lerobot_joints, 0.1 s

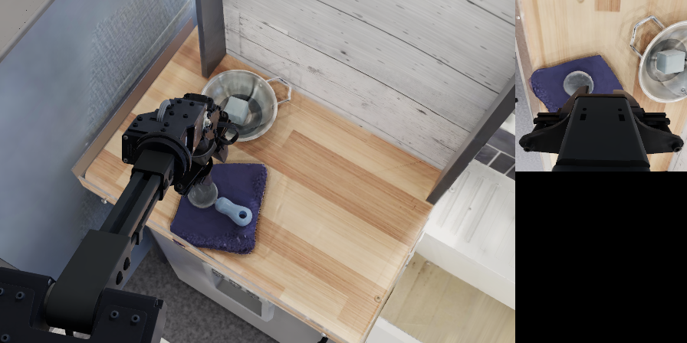R joints 21 4 34 0 45 -72, 265 95 65, 12 -1 -99, 99 3 12, 28. Camera 63 -96 763, 30 19 -94, 53 -85 0
{"j1.pos": 20.8, "j2.pos": 4.1, "j3.pos": 33.9, "j4.pos": 0.5, "j5.pos": 45.5, "j6.pos": -71.7, "grip.pos": 49}

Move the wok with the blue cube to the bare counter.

{"j1.pos": 16.0, "j2.pos": 5.3, "j3.pos": 32.4, "j4.pos": 6.3, "j5.pos": 39.0, "j6.pos": -100.1, "grip.pos": 47}
